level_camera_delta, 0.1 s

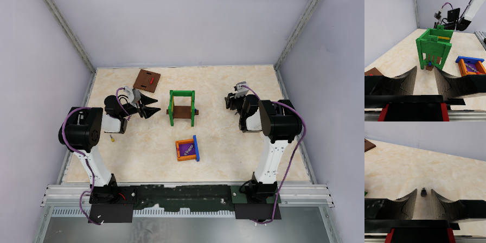R 232 814 597, -29 20 94, 96 1 30, 40. L -144 732 500, 94 -4 35, 35 2 -94, 48. Camera 862, -2 88 48, 100 3 0

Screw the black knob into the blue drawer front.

R500515499499499500499 L500500500500500500499
